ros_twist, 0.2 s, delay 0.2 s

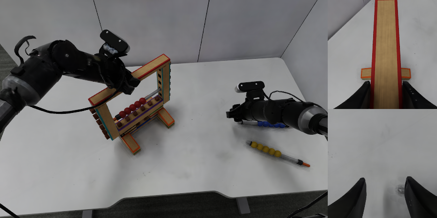R 367 -260 95, 55 9 -83, 13 -99 -2, 40. L 383 83 269, 40 -52 -76, -80 -61 0, 31. Camera -3 8 704, 54 -2 -84, -5 -100 -1

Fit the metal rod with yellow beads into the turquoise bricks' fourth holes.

right_twist: {linear: {x: -0.148, y: -0.181, z: -0.030}, angular: {x: -0.49, y: 0.62, z: 0.88}}
right_gripper: {position: 0.040}
left_twist: {linear: {x: 0.000, y: 0.000, z: 0.000}, angular: {x: 0.00, y: 0.00, z: 0.00}}
left_gripper: {position: 0.000}
